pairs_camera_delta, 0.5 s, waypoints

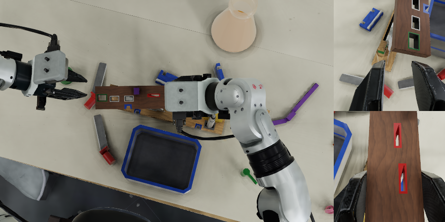R 15 -27 811, -65 -2 76, -1 -100 -4, 44. L -162 -45 805, 78 17 60, 3 95 -30, 24. Camera 918, 0 -25 -97

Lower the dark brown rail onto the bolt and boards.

R: position x=+10 y=+3 z=+26 rotation rx=-16.5 ry=-2.5 rz=+16.3 grip=-44 | L: position x=-9 y=-4 z=+9 rotation rx=+1.9 ry=-1.7 rz=-0.1 grip=+1
